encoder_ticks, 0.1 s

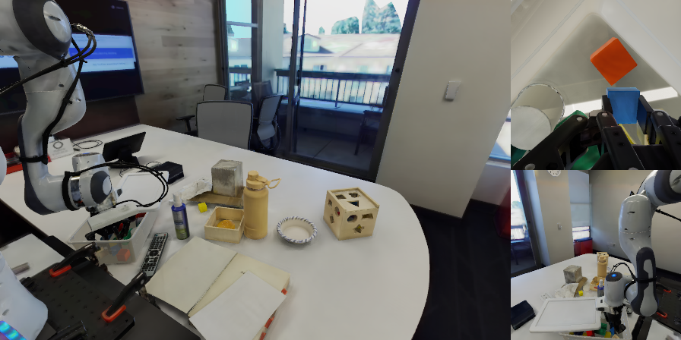R joints 35 44 -3 -142 -15 183 -30, 322 219 27, -4 -6 -100, -97 25 2, 29. Camera -8 -532 643, 78 45 -44, 49 -87 -1
2443,2547,2015,430,1880,4128,1712,29

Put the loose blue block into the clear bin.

2448,2544,2008,424,1867,4131,1708,7
